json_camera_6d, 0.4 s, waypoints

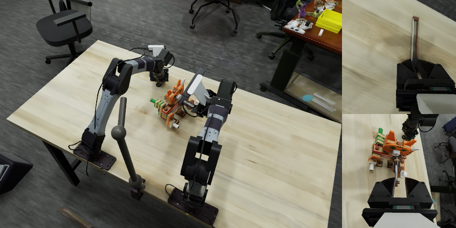R 115 -54 1151, -37 -15 92, 52 -85 7, 30. L -64 -195 1512, 1 14 99, 100 3 -2, 18. Camera 1064, 0 -63 -78
{"right": {"position": [0.115, -0.054, 1.151], "rotation": [-0.767, -0.505, -0.395, 0.522, -0.850, 0.073], "gripper": 0.030}, "left": {"position": [-0.064, -0.195, 1.512], "rotation": [0.034, -0.989, 0.144, 0.999, 0.032, -0.015], "gripper": 0.018}}

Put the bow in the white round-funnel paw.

{"right": {"position": [0.115, -0.053, 1.151], "rotation": [-0.767, -0.506, -0.394, 0.523, -0.849, 0.073], "gripper": 0.031}, "left": {"position": [-0.085, -0.207, 1.471], "rotation": [0.060, -0.987, 0.149, 0.998, 0.059, -0.009], "gripper": 0.000}}
